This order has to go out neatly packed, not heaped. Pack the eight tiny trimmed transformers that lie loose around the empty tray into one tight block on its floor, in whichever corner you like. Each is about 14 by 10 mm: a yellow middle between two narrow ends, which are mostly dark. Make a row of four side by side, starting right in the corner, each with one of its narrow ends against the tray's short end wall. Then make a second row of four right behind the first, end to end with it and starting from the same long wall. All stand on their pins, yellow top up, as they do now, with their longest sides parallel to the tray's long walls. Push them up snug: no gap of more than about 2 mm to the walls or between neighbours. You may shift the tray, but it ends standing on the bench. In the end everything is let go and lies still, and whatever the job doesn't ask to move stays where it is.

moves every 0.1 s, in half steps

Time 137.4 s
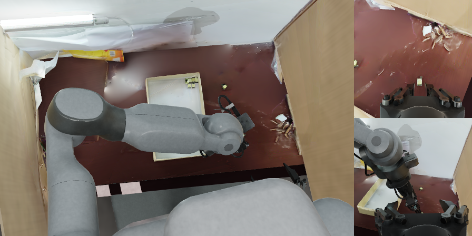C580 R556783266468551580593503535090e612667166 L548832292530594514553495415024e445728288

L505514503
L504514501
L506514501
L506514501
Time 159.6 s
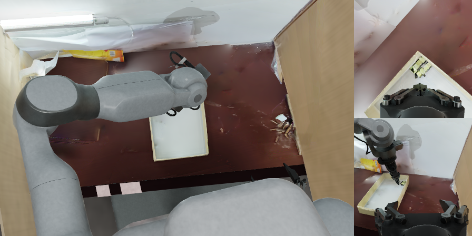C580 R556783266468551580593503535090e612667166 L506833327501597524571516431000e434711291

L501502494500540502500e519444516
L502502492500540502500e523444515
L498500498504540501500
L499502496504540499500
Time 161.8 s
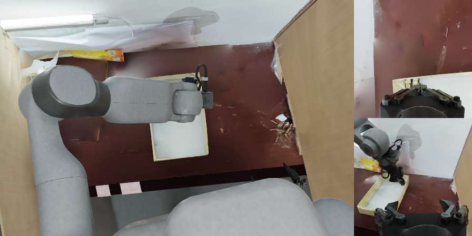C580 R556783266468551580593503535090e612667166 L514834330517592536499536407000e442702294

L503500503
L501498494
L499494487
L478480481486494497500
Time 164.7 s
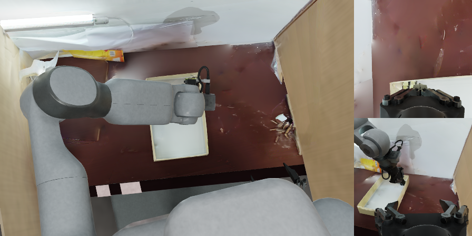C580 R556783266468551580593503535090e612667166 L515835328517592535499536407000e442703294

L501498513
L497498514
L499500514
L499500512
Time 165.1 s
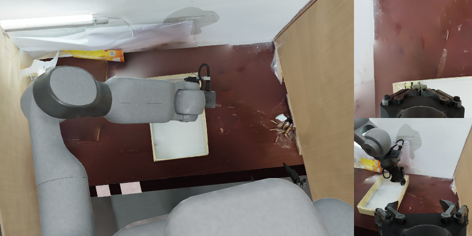C580 R556783266468551580593503535090e612667166 L515835330517592536499536407000e442703294

L498500508
L495496495
L493492486
L483486486496498499500
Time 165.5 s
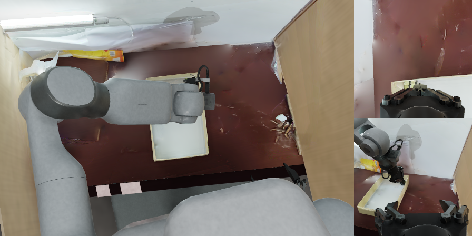C580 R556783266468551580593503535090e612667166 L515834328517592535499536407000e441703294

L475484492492496498500
L476484499492496498500
L482488498492496498500
L486490499494498499500
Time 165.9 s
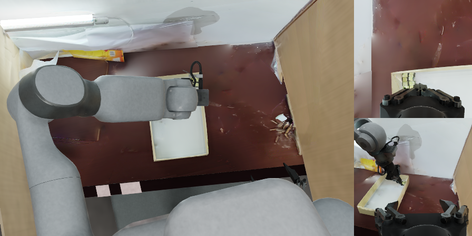C580 R556783266468551580593503535090e612667166 L511832327517594530502530405000e437699293

L484490500494498499500
L484490499494498499500
L484490500496496499500
L486492499496498499500
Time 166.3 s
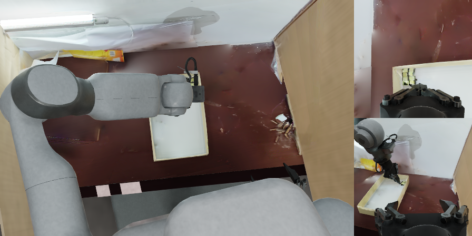C580 R556783266468551580593503535090e612667166 L508830326518595526504526403000e435697293

L492496500e500484500
L495498505e504488501
L497498505
L497498505
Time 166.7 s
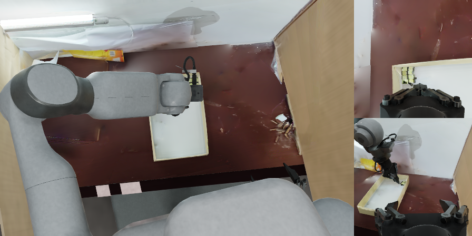C580 R556783266468551580593503535090e612667166 L508830326518595525504525403000e435696293

L497498505
L497500503
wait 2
L504518509514504501500
L509534516528508504500
L509534498516508503500
L505518497
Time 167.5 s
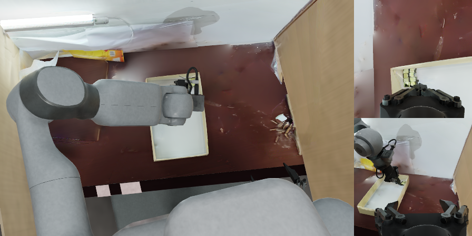C580 R556783266468551580593503535090e612667166 L508834329518591536499537407000e437701293

L499504512
L501502513
L501502506
hold
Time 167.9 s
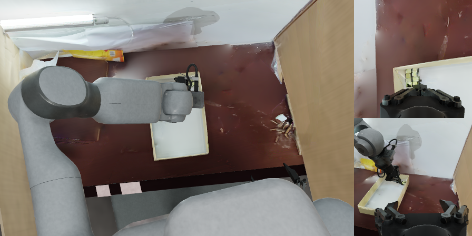C580 R556783266468551580593503535090e612667166 L508834331518591537499537407000e438701293

L505500489
L508496475
L519500478
L524504491
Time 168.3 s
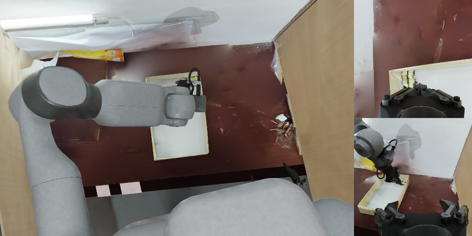C580 R556783266468551580593503535090e612667166 L510834328517591537499537407000e438701293

L517504508
L505502515
L499502514
L499502512
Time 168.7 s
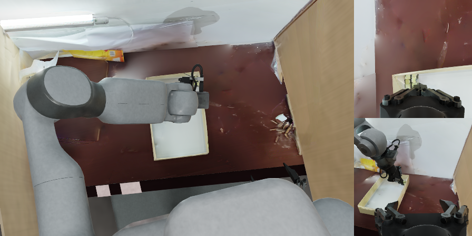C580 R556783266468551580593503535090e612667166 L512835330518591537499537407000e440702294

L500500508
L501500504
L503500495
L507500485
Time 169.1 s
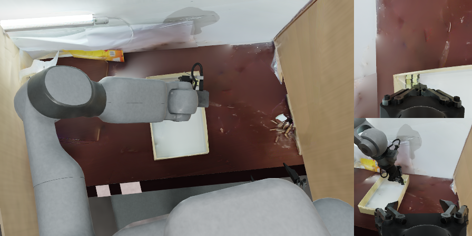C580 R556783266468551580593503535090e612667166 L512834331517591537499538407000e440702294

L511500488
L516502493
L511502506
L503502513
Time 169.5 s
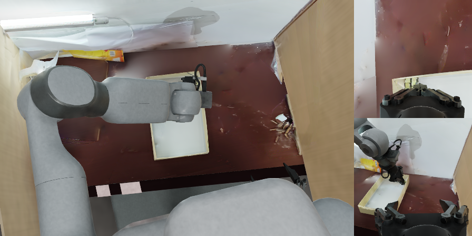C580 R556783266468551580593503535090e612667166 L513835331518591537499537407000e442702294

L500500510
L501500504
L504500493
L506500483
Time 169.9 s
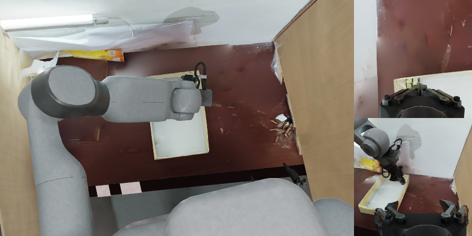C580 R556783266468551580593503535090e612667166 L513835332517591537499538407000e442702294

L510500484e497512497
L514502493
L509502506
L503502515
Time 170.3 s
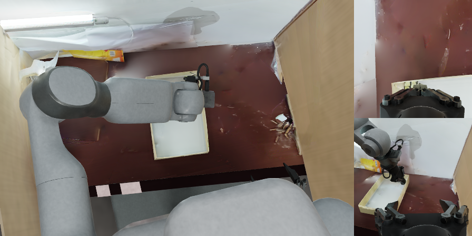C580 R556783266468551580593503535090e612667166 L515835331518591537499537407000e442704294

L500500510
hold
L498496489
L495494478
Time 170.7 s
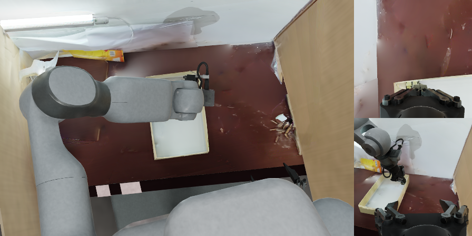C580 R556783266468551580593503535090e612667166 L515834332518591537499538407000e442703294

L467478472484494499500
L443460471470490496500
L457466499484492497500
L487488501
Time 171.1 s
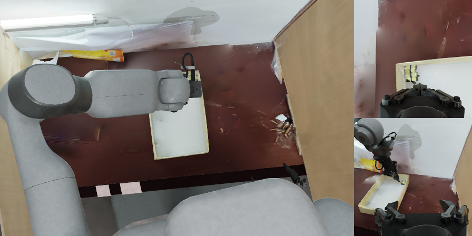C580 R556783266468551580593503535090e612667166 L507829328517595527505526404000e434696293

L506502489
L506502493
L503502495
L503500495
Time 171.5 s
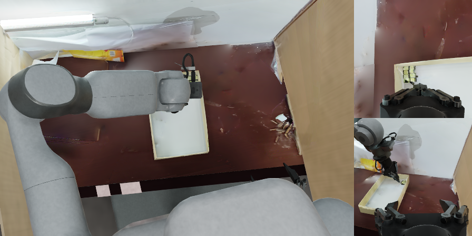C580 R556783266468551580593503535090e612667166 L507829328518595526505526403000e434696293

L503500497
hold
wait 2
L496474499490498498500
L490448500479494495500
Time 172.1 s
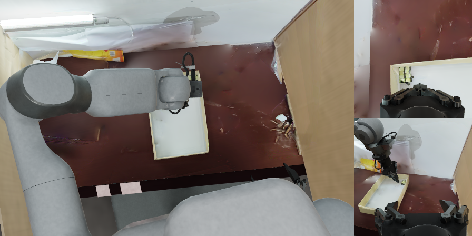C580 R556783266468551580593503535090e612667166 L507826325519596519505518402000e434694293

L484430517479490495536
L484432519480490496536
L491460514490494498528
L493486515500498500510e504482499
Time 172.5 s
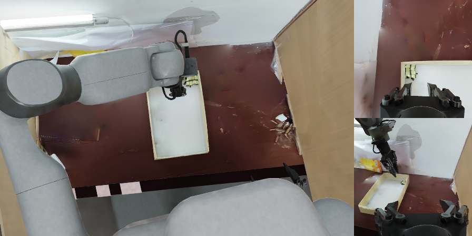C580 R556783266468551580593503535090e612667166 L505816327521597509511507401035e432685292

L496500501e506492501
L497498505
L497498503
L497498503
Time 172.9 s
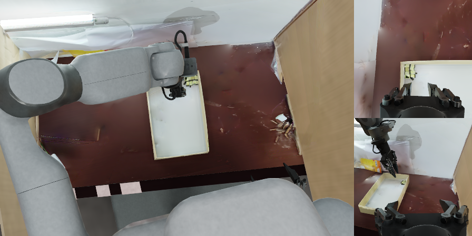C580 R556783266468551580593503535090e612667166 L505816327520597509510507401036e433684292

L497498503
hold
hold
hold
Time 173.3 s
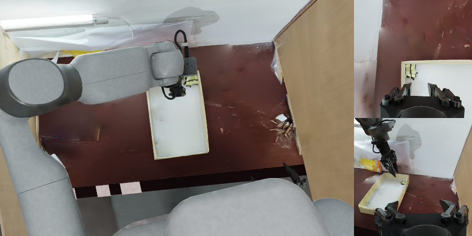C580 R556783266468551580593503535090e612667166 L505816327520597509511507401036e433684292

hold
hold
hold
hold
